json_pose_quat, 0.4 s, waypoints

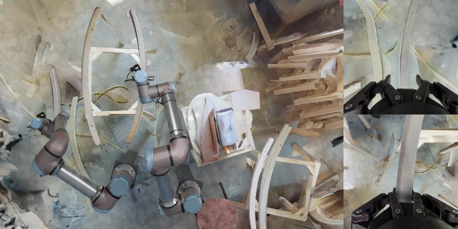R 650 267 451, 1 0 -100, -25 97 0, 45. L 128 887 116, -12 -2 -99, -15 99 0, 80. Camera 587 156 2285, -7 -7 -100, 26 -96 5
{"right": {"position": [0.650, 0.267, 0.451], "rotation": [0.002, -0.128, 0.992, -0.002], "gripper": 0.045}, "left": {"position": [0.128, 0.887, 0.116], "rotation": [0.059, 0.075, -0.995, 0.005], "gripper": 0.080}}

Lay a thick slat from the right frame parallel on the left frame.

{"right": {"position": [0.649, 0.266, 0.419], "rotation": [0.001, -0.128, 0.992, -0.002], "gripper": 0.010}, "left": {"position": [0.129, 0.888, 0.032], "rotation": [-0.002, 0.080, -0.997, 0.000]}}
